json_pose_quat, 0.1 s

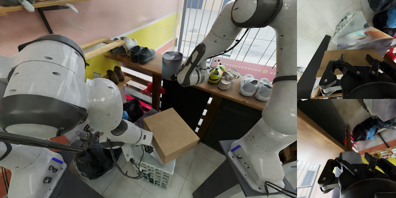R 603 -264 37, 56 16 -82, -30 95 -1, 88. L 152 -5 -110, 26 -35 -90, 90 41 11, 88. Camera -235 0 624, 73 -3 -69, -6 -100 -2
{"right": {"position": [0.603, -0.264, 0.037], "rotation": [0.301, -0.146, 0.941, 0.041], "gripper": 0.088}, "left": {"position": [0.152, -0.005, -0.110], "rotation": [0.211, 0.537, 0.813, -0.073], "gripper": 0.088}}

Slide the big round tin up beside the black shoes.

{"right": {"position": [0.617, -0.269, 0.046], "rotation": [0.322, -0.119, 0.938, 0.041]}, "left": {"position": [0.155, -0.013, -0.112], "rotation": [0.228, 0.545, 0.804, -0.070], "gripper": 0.089}}
